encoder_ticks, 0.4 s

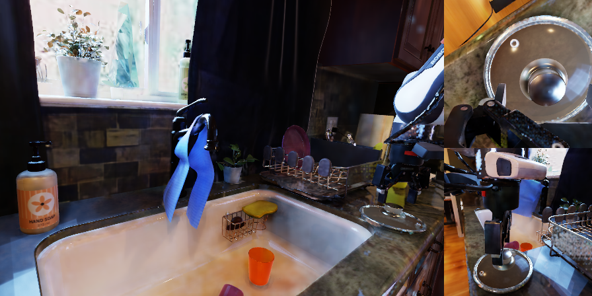R joints -16 -10 -19 -160 -6 150 0, 316 -206 58, 0 0 -100, 50 87 0, 88. Camera 123 576 292, 76 -62 -18, -62 -78 8
1867,1931,1837,225,1985,3757,2048,88

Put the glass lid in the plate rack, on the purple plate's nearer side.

1873,1954,1835,223,1996,3782,2042,47
